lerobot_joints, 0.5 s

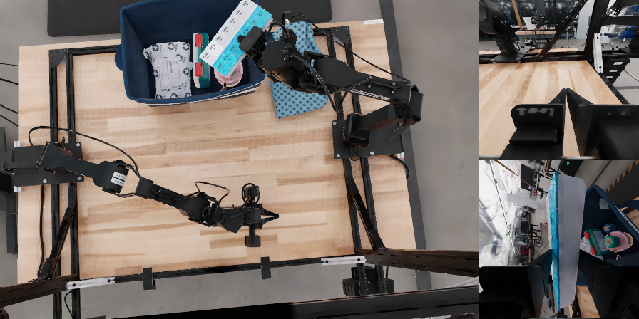R joints -14 75 89 -43 32 93, 178 -130 402, 69 58 -43, -16 -45 -88, 39. L joints -25 149 107 20 -19 -7, -227 -185 63, -5 -93 -35, -100 6 -1, 0. Camera -298 -73 1479, 18 -2 -98, -9 -100 0
{"right_j1.pos": -13.8, "right_j2.pos": 75.1, "right_j3.pos": 88.7, "right_j4.pos": -43.4, "right_j5.pos": 31.8, "right_j6.pos": 93.0, "right_grip.pos": 48, "left_j1.pos": -24.6, "left_j2.pos": 149.3, "left_j3.pos": 107.0, "left_j4.pos": 20.4, "left_j5.pos": -19.4, "left_j6.pos": -7.5, "left_grip.pos": 0}

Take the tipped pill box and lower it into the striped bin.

{"right_j1.pos": -16.6, "right_j2.pos": 76.9, "right_j3.pos": 91.4, "right_j4.pos": -44.1, "right_j5.pos": 32.3, "right_j6.pos": 91.9, "right_grip.pos": 0, "left_j1.pos": -24.6, "left_j2.pos": 149.3, "left_j3.pos": 107.0, "left_j4.pos": 20.4, "left_j5.pos": -19.4, "left_j6.pos": -7.5, "left_grip.pos": 0}
